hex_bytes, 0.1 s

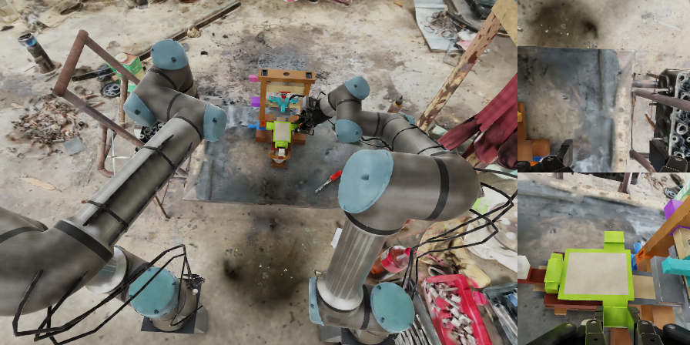R 169 853 763, -47 85 24, 6 -25 97, 28. L -187 711 635, 1 98 20, -100 1 3, 82. Camera 1015, 2 84 54, 100 -2 0

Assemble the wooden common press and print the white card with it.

7F48008178497FF829FF78008008008008008000F4
